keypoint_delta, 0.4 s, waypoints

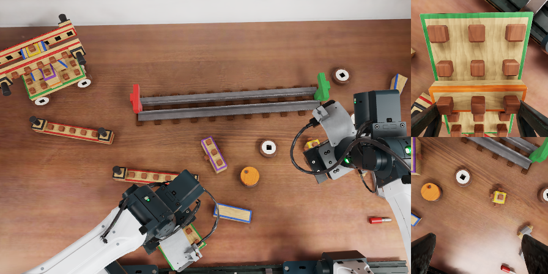R 248 676 224, -12 93 35, 88 -6 47, 89. L -92 802 83, 3 100 1, -80 3 -60, 77. Camera 898, -1 94 35, 100 1 0

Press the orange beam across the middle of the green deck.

R500500500504499501496501497 L498501504529499520471501479
